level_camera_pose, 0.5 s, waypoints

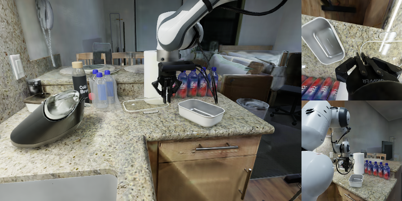R 73 263 698, 2 100 -1, -96 2 -29, 16. Camera 360, 0 36 93, 100 -1 0
R518566424502600499404502471016

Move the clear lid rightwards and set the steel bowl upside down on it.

R566564430500600500403500524000
